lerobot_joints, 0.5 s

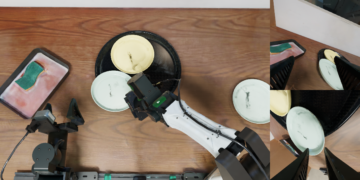R joints 43 96 58 -22 -10 99, 275 40 89, 25 45 -86, -75 -47 -47, 36. L joints -2 0 1 -6 -4 -20, 240 259 186, 99 6 -9, 8 -94 33, 92. Camera 49 17 885, 33 1 -94, 1 -100 0
{"right_j1.pos": 43.1, "right_j2.pos": 96.2, "right_j3.pos": 58.0, "right_j4.pos": -21.7, "right_j5.pos": -9.6, "right_j6.pos": 99.4, "right_grip.pos": 39, "left_j1.pos": -1.7, "left_j2.pos": 0.0, "left_j3.pos": 1.4, "left_j4.pos": -6.4, "left_j5.pos": -3.6, "left_j6.pos": -19.7, "left_grip.pos": 100}

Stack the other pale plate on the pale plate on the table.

{"right_j1.pos": 43.7, "right_j2.pos": 96.3, "right_j3.pos": 58.0, "right_j4.pos": -21.9, "right_j5.pos": -9.8, "right_j6.pos": 100.2, "right_grip.pos": 39, "left_j1.pos": -1.7, "left_j2.pos": 0.0, "left_j3.pos": 1.4, "left_j4.pos": -6.4, "left_j5.pos": -3.6, "left_j6.pos": -19.7, "left_grip.pos": 100}
